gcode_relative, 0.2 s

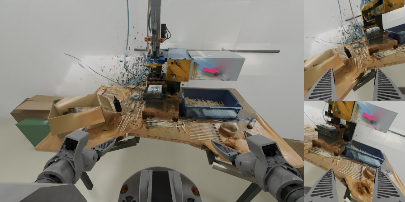R 109 -266 196, 93 -1 -36, 11 -95 31, 119. L 112 259 202, 93 0 -36, -12 -95 -30, 119. Base. Camera -236 27 588, 85 3 -53, 3 -100 -1

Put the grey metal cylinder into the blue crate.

T1 G91 G1 X0.0 Y0.0 Z0.0 A0.0 B0.0 C0.0 S119.1
M100 (base) 9.7 -1.9 0.5
